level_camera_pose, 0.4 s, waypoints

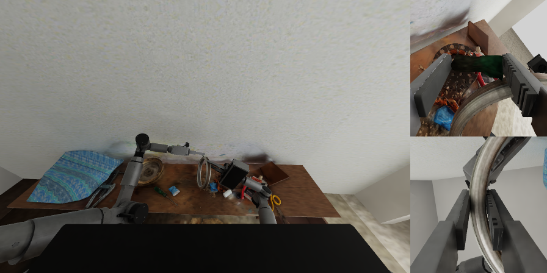R 15 469 357, -90 -30 31, -33 94 -7, 13. L -25 509 456, 93 34 13, 34 -67 -66, 42. Base. Camera 753, 0 64 77, 100 0 0
R504617339410470531467594493013 L494627364593534513534433434042 B500500500

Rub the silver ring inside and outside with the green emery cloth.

R504617339410470531467594494000 L488641363593534513537409480036
